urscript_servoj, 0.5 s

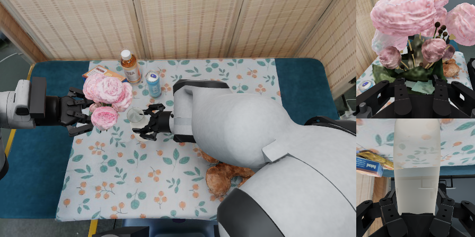R joints 35 19 -5 -134 120 129 -19, 453 147 136, 21 88 -42, -97 23 0, 61. L joints -16 -26 38 -149 -51 106 78, 396 202 346, 16 -89 -43, -99 -17 -1, 36. Camera 142 -10 880, 40 1 -92, -1 -100 -2
servoj([0.6125, 0.3394, -0.0930, -2.3443, 2.0888, 2.2595, -0.3236]) # right
rq_move(71) # right
servoj([-0.2800, -0.4511, 0.6689, -2.5966, -0.8852, 1.8584, 1.3682]) # left
rq_move(147) # left

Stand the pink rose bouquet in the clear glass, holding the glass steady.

servoj([0.6135, 0.3394, -0.0930, -2.3443, 2.0888, 2.2595, -0.3236]) # right
rq_move(192) # right
servoj([-0.4103, -0.2987, 0.7175, -2.5235, -1.1757, 1.7890, 1.4772]) # left
rq_move(255) # left
